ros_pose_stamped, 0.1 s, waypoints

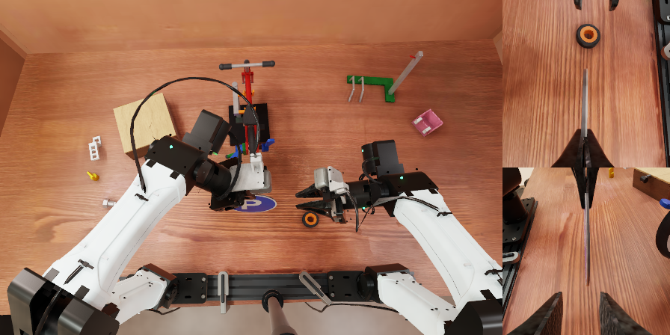R 188 -77 161, -1 93 -37, 99 -5 -16, 26. L 199 37 171, -13 -59 -80, -99 2 15, 3. Camera 60 23 786, 32 2 -95, -1 -100 -2
right_pose: {position: {x: 0.1879, y: -0.0769, z: 0.1611}, orientation: {x: -0.631, y: -0.537, z: -0.356, w: 0.432}}
right_gripper: {position: 0.0259}
left_pose: {position: {x: 0.1989, y: 0.0370, z: 0.1707}, orientation: {x: 0.678, y: -0.663, z: 0.165, w: 0.270}}
left_gripper: {position: 0.0030}

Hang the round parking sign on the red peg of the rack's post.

right_pose: {position: {x: 0.1874, y: -0.0771, z: 0.1603}, orientation: {x: -0.633, y: -0.536, z: -0.353, w: 0.432}}
right_gripper: {position: 0.0258}
left_pose: {position: {x: 0.1954, y: 0.0297, z: 0.1717}, orientation: {x: 0.669, y: -0.666, z: 0.162, w: 0.289}}
left_gripper: {position: 0.0000}
